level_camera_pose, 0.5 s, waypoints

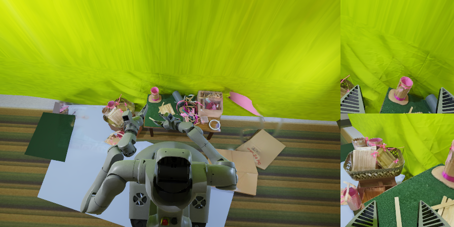R -74 1276 664, -66 55 51, 61 -1 79, 63. L -190 1029 613, 3 39 92, 95 -30 9, 119. Camera 1366, 2 87 49, 100 -2 0
R482819416434555551561499579063 L453757403503539592595470509119

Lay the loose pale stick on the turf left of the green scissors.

R484818414434556550561500580070
